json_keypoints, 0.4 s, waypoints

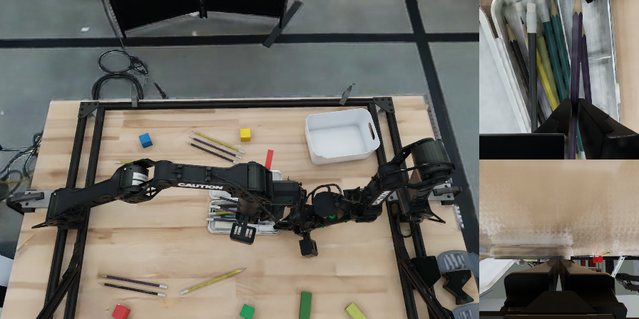R -35 -108 21, -8 87 -49, -100 -9 0, 0. L -5 -26 50, 1 1 -100, -97 26 -1, 5. Camera -302 -3 1035, 42 0 -91, -2 -100 -1
{"right": {"points": [-25.5, -212.0, 79.8, -25.2, -106.8, 21.1, -45.1, -108.7, 21.0]}, "left": {"points": [-6.5, -27.6, 169.9, -17.6, -22.7, 49.8, 6.9, -29.3, 50.0]}}

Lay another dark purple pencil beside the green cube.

{"right": {"points": [-25.8, -213.1, 79.2, -25.2, -110.0, 17.0, -45.1, -111.8, 17.0]}, "left": {"points": [-26.6, -7.1, 201.9, -37.1, -9.4, 81.9, -17.8, -14.5, 82.0]}}
